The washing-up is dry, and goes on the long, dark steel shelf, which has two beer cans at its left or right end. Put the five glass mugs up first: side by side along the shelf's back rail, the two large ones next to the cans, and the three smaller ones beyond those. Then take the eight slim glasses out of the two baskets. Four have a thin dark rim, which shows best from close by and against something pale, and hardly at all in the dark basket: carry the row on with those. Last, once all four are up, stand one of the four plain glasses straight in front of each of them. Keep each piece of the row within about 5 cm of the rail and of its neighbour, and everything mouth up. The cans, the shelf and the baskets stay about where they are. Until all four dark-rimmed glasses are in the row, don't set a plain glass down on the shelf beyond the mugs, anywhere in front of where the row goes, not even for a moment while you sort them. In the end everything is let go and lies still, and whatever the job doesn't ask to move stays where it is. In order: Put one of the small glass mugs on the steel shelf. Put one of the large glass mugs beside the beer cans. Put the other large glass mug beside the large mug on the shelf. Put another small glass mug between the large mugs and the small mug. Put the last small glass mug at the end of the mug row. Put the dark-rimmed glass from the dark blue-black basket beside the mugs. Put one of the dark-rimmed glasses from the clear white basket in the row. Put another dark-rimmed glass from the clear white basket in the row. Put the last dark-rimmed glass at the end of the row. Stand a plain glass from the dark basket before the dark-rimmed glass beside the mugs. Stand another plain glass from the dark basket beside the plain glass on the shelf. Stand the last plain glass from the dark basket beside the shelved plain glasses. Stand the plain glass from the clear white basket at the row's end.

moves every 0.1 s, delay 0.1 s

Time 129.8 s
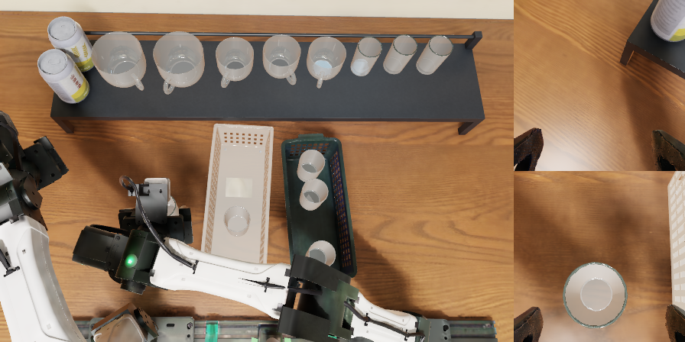C573 R462706296500577563600498502079 L407680312468577554586500551070

R498501501
R498501500
R498502501
R498501500
hold
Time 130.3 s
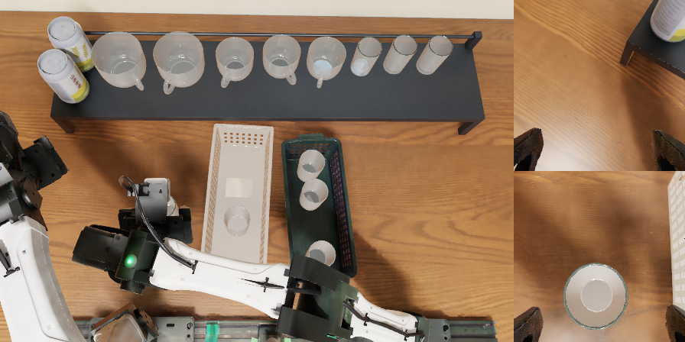C573 R461707296500577564600498502079 L407679312468577554586500551070

hold
hold
hold
hold
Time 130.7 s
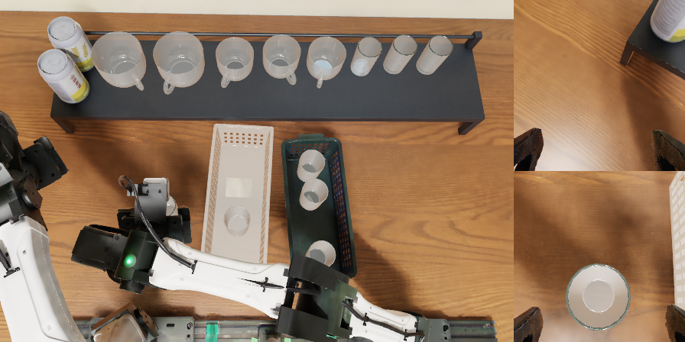C573 R461707296500577564600499502079 L407679312468577555586500551070

hold
R500504502
R499509504
R499519509
R502529513499501497500
R507533513499501495500
R510534513498500494500
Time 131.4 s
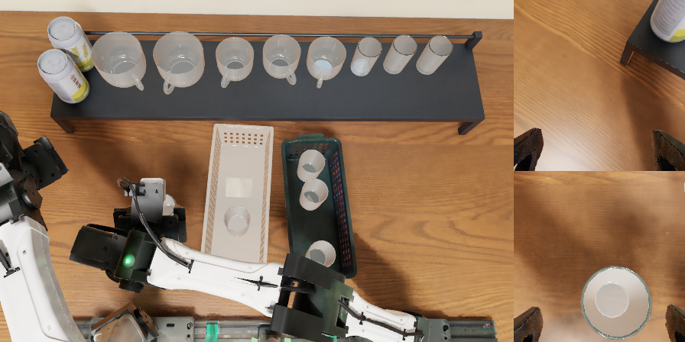C573 R458710297497576565600502501079 L407679312468577555586500551070

R511528512499500495500
R511524509499499495500
R511522506498499495485
R511521506498499494485
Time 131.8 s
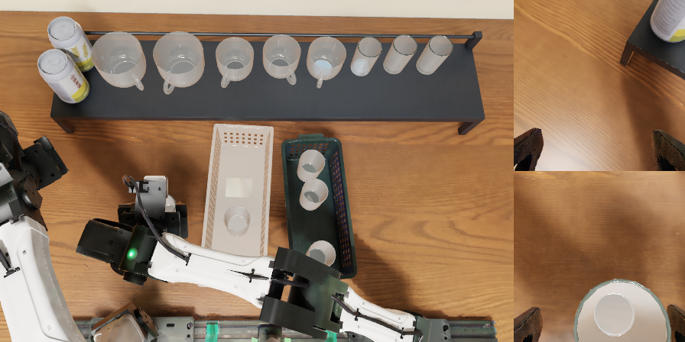C573 R458716300498576565600503501075 L407679312468577555586500551070

R511518505498499495466
R511515504498499495472
R508510499498499496487
R507507496498498496487
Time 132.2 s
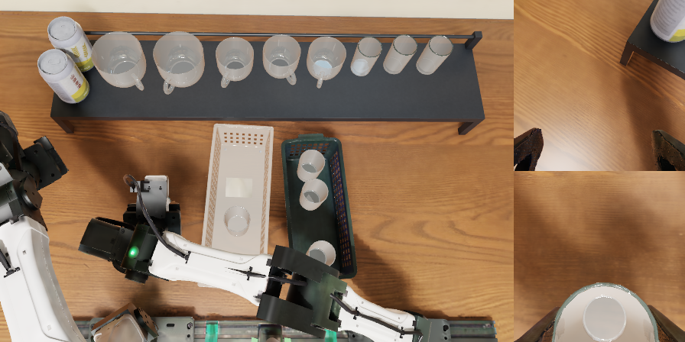C573 R458718301498576565600502501050 L407679312468577555586500551070

R505504497498498496487
R503500501498499496490
R500487502498499497490
R496475504
R498452505
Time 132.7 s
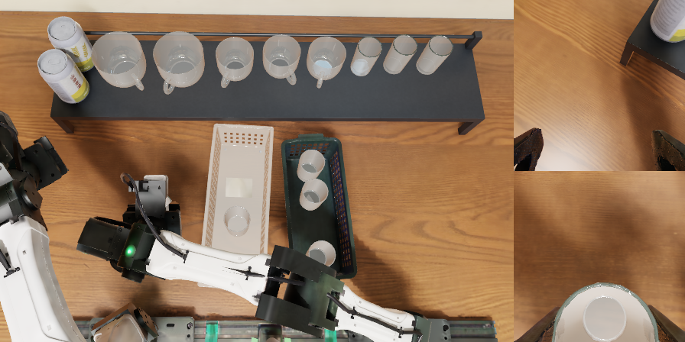C573 R459718301500577564600499501050 L407679312468577555586500551070

R501435506
R511429509
R520429512501499503490
R538439518
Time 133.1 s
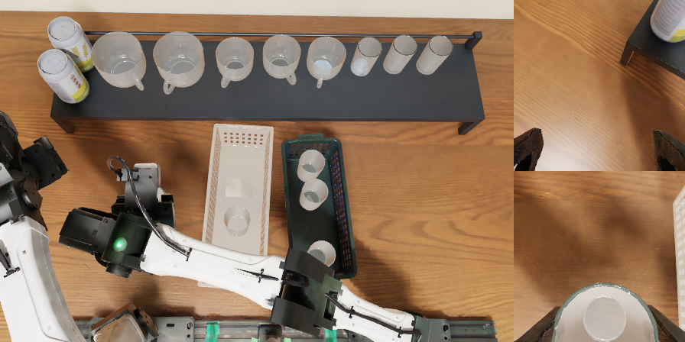C573 R459702301502578563600496502050 L407679312468577555586500551070

R550439524502499504490
R566449528503498504490
R575466528502497502490
R582483526500497498490
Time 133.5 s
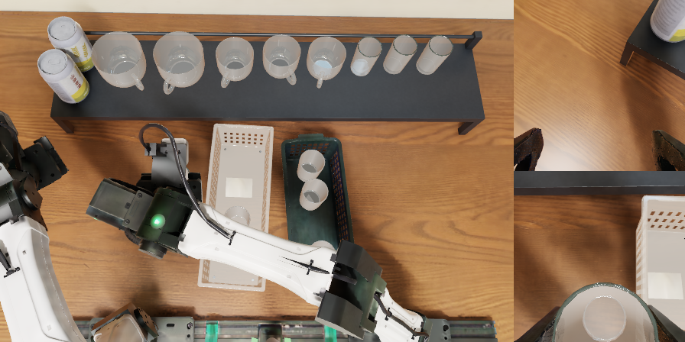C573 R474688308499577564600501500050 L407679312468577555586500551070

R583491525499496496490
R582493523499495497490
R581491522500494498490
R581490521500493498490
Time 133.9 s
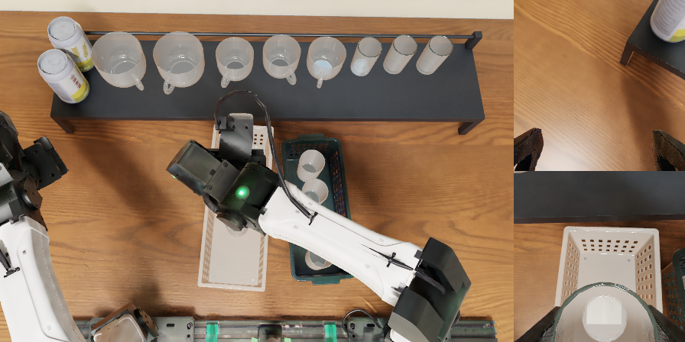C573 R500687318501577564600500499050 L407679312468577555586500551070

R579492520500493498490
R578494519499492498490
R576496518499491498490
R574497518499491498490
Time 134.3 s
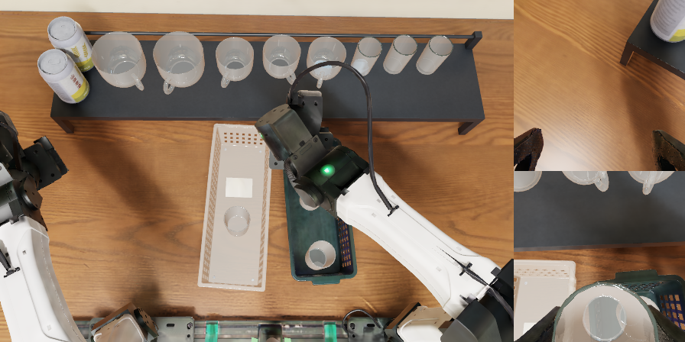C573 R528686328502577564600500497050 L407679312468577555586500551070

R571497517499490499490
R569497516500489499490
R567496516500489500490
R566496516501488500490
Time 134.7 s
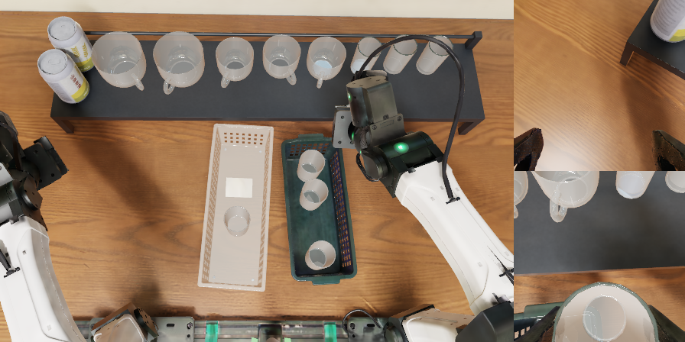C573 R556686336503578563600499496050 L407679312468577555586500551070

R564494518501488500490
R562494521502488500490
R561493525502488501490
R561491527503488501490
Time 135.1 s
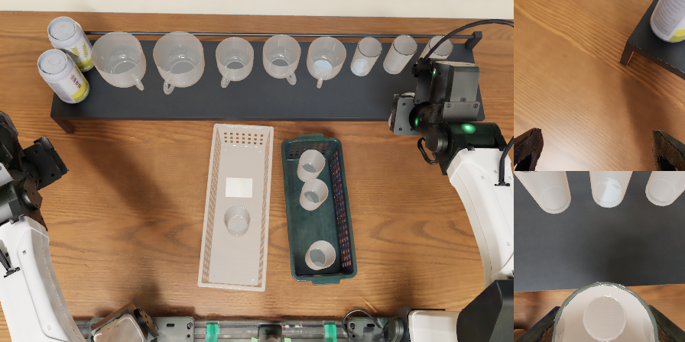C573 R583687343504579561600498497050 L407679312468577555586500551070

R561488528504488501490
R558489532504488501490
R555489536504489501490
R540490540505490501490
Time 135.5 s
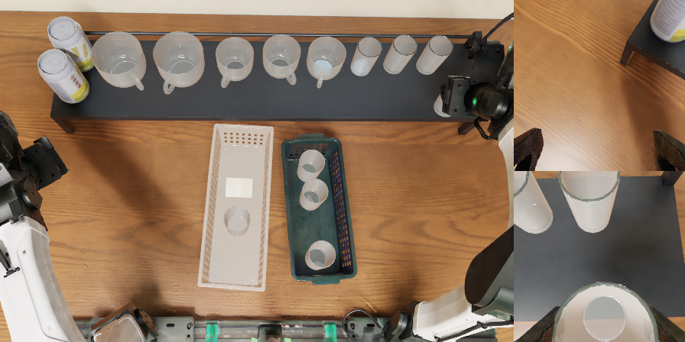C573 R607687352502580560600499499050 L407679312468577555586500551070

R527490542505491501490
R510494541505492501490
R501498542505493501490
R497502529503494502490
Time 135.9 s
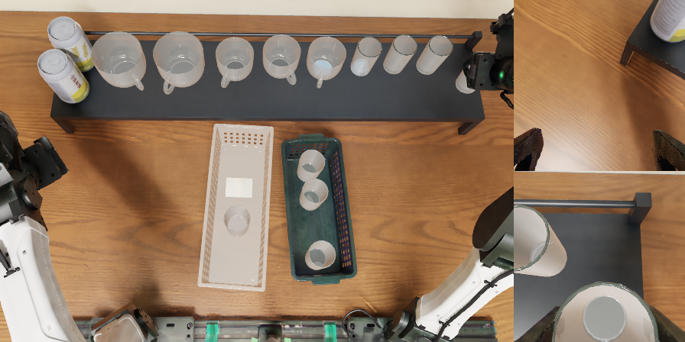C573 R619688366500579561600498502050 L407679312468577555586500551070

R495502520503495502490
R493497509503495502490
R493491505504495502490
R493487504504495501490
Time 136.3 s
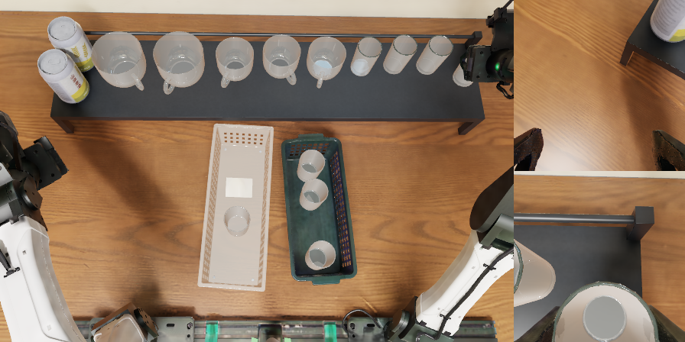C573 R620693372499580560600499503050 L407679312468577555586500551070

R493487504504496501490
R493487504504496501490
R493489503504496502490
R493490503503496501490
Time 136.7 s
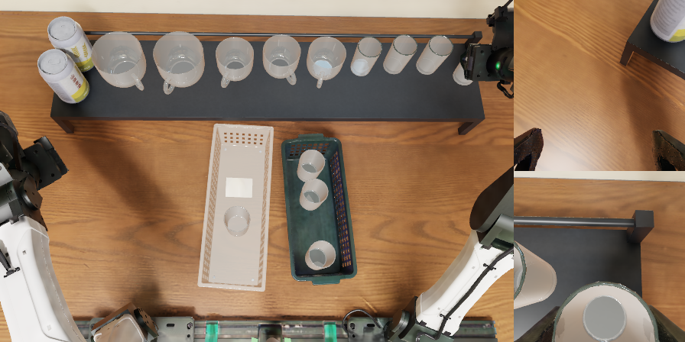C573 R620692372498579561600499504050 L407679312468577555586500551070

R495491502503497501490
R497492502502498500490
R499494500
R500495500
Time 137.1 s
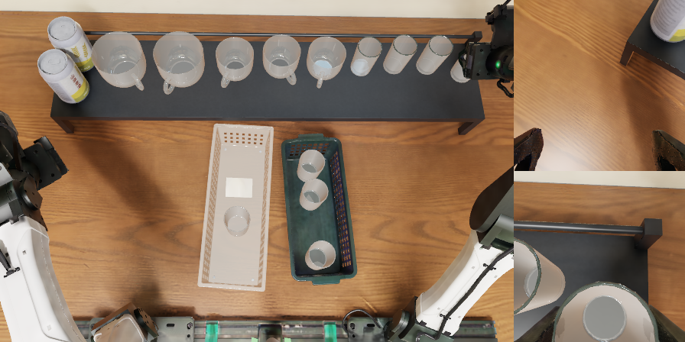C573 R619691373495578563600500507050 L407679312468577555586500551070

R500497499
R500498499
R500498499
R500498499
R500498499
R500498499
R500498499
R500498499
R500498499
R500498499
R501498499
R500498499
R500498499
R501498499
R501501502
R501505505
R502509508
R503513511
R504516513
R505521514
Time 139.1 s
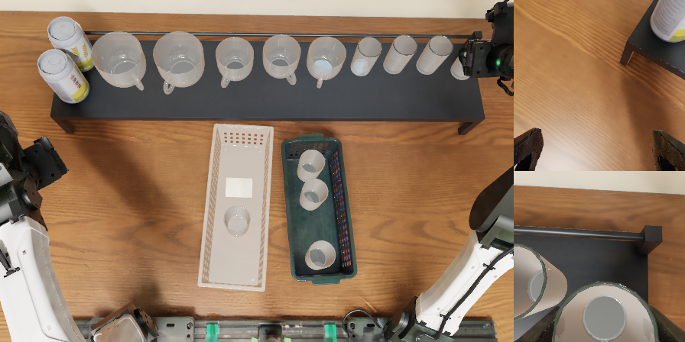C573 R618689374495577564600500508050 L407679312468577555586500551070

R505528514
R504534513497501501490
R504533512497501501490
R504531511497501501490
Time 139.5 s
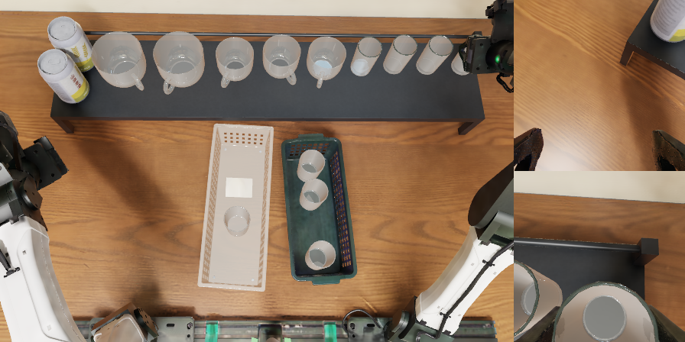C573 R619690377496576565600499508050 L407679312468577555586500551070

R504528509497501501490
R504525508497501501490
R503522507497501501490
R503521506
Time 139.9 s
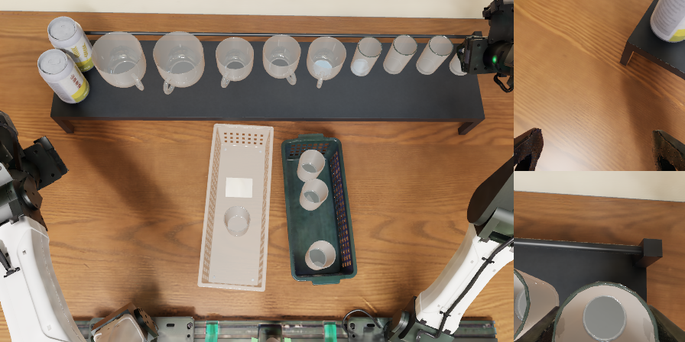C573 R619692378496576565600498508050 L407679312468577555586500551070

R503523505497501502490
R503524505497501502490
R502522503497501502490
R502513502
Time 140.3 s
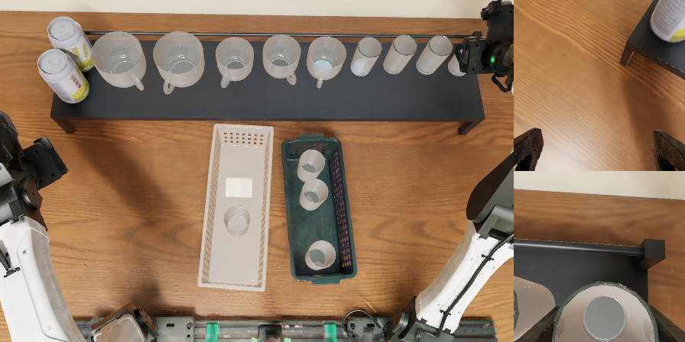C573 R620695379496576565600499508050 L407679312468577555586500551070

R501510499498501501514
R501509498498500501512
R503500494499501500509
R505487490501501499500
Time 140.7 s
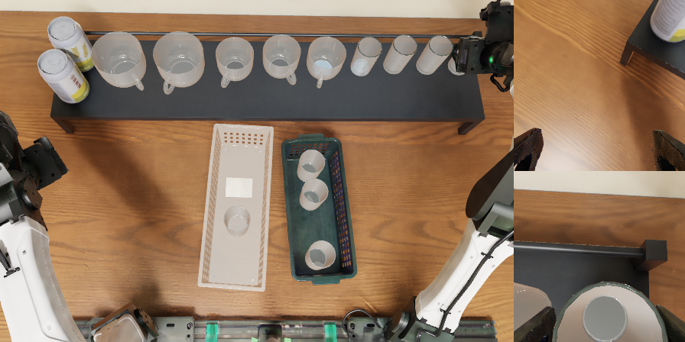C573 R620696380496577564600500507062 L407679312468577555586500551070

R505481486
R503478483
R503466475
R504453468
